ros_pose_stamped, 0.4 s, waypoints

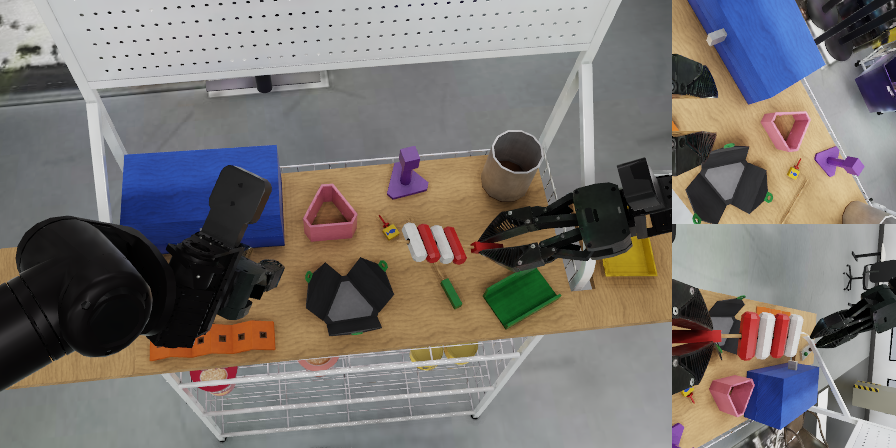R 492 -174 270, 4 91 -42, 100 -1 7, 11. L 504 119 271, 48 -25 -84, -53 -84 -6, 29. Camera 146 60 1100, 43 -5 -90, -11 -99 0
right_pose: {position: {x: 0.4920, y: -0.1739, z: 0.2696}, orientation: {x: -0.585, y: -0.606, z: -0.404, w: 0.355}}
right_gripper: {position: 0.0111}
left_pose: {position: {x: 0.5037, y: 0.1191, z: 0.2706}, orientation: {x: 0.919, y: -0.274, z: 0.279, w: 0.052}}
left_gripper: {position: 0.0288}

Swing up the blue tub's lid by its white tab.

right_pose: {position: {x: 0.4635, y: -0.2641, z: 0.3102}, orientation: {x: -0.726, y: -0.435, z: -0.443, w: 0.297}}
right_gripper: {position: 0.0000}
left_pose: {position: {x: 0.5203, y: 0.1659, z: 0.2208}, orientation: {x: 0.887, y: -0.139, z: 0.439, w: 0.031}}
left_gripper: {position: 0.0282}
